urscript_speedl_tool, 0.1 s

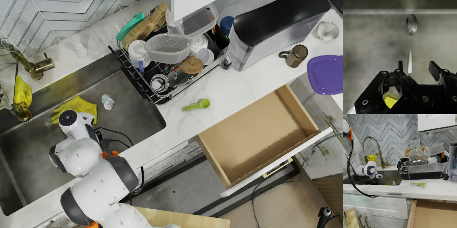R -355 1625 267, 6 99 -14, -88 -2 -48, 57. Camera 1692, 0 97 25, 100 0 0

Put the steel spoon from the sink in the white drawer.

speedl(in_tool([0.000, 0.000, 0.000, 0.04, 0.00, 0.02]), a=5)
rq_move(90)
